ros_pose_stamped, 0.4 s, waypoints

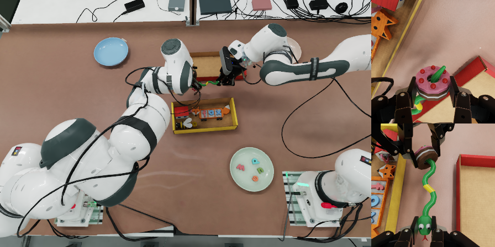R 499 -128 93, -5 47 -88, 99 10 -1, 23. L 483 -3 89, 14 -23 -96, 80 60 -3, 47. Camera -12 26 938, 33 2 -94, -1 -100 -2
right_pose: {position: {x: 0.4993, y: -0.1279, z: 0.0931}, orientation: {x: -0.651, y: -0.719, z: -0.162, w: 0.183}}
right_gripper: {position: 0.0235}
left_pose: {position: {x: 0.4833, y: -0.0031, z: 0.0892}, orientation: {x: 0.440, y: 0.887, z: -0.075, w: 0.114}}
left_gripper: {position: 0.0472}

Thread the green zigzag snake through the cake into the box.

right_pose: {position: {x: 0.4987, y: -0.1271, z: 0.0931}, orientation: {x: -0.651, y: -0.718, z: -0.162, w: 0.183}}
right_gripper: {position: 0.0004}
left_pose: {position: {x: 0.4977, y: -0.0145, z: 0.0876}, orientation: {x: 0.435, y: 0.889, z: -0.062, w: 0.126}}
left_gripper: {position: 0.0076}
